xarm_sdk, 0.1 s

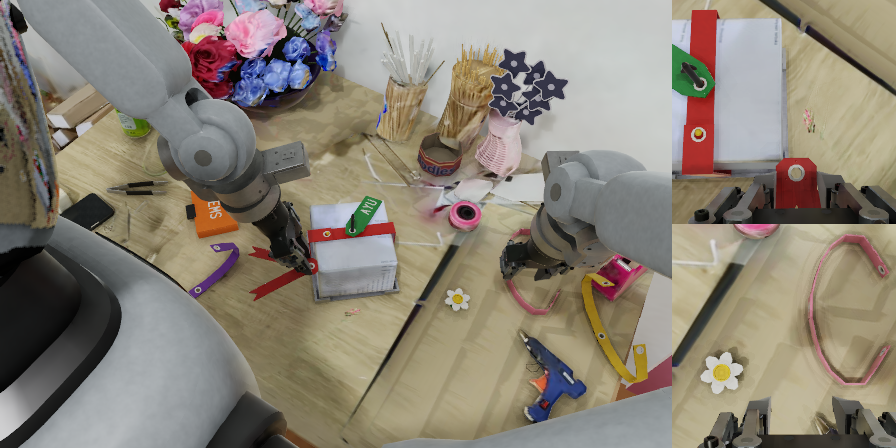R 486 -257 150, 24 6 -97, 49 -87 6, 43. L 334 40 147, 20 -27 -94, -78 -62 1, 29. Camera -14 -225 848, 50 31 -81, 52 -85 0
right.set_servo_cartesian([486.1, -257.2, 149.6, 176.3, -13.8, 30.0])
right.set_gripper_position(360)
left.set_servo_cartesian([334.4, 40.1, 147.5, 179.5, -19.6, -51.4])
left.set_gripper_position(244)

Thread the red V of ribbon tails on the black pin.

right.set_servo_cartesian([490.7, -271.8, 148.5, 175.8, -13.6, 30.6])
right.set_gripper_position(368)
left.set_servo_cartesian([342.7, 37.9, 152.5, 179.6, -19.6, -48.5])
left.set_gripper_position(185)
